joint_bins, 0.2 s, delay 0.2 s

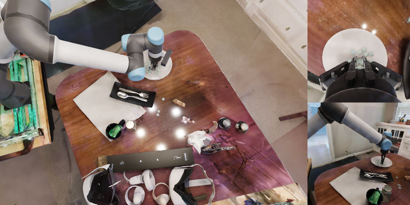R joints -192 -35 68 -122 -90 30, 788 -28 35, 0 0 -100, -67 -75 0, 18. Camera 637 -489 948, 8 26 -96, 96 -29 0

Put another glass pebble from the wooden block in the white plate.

128 128 128 129 128 128 91
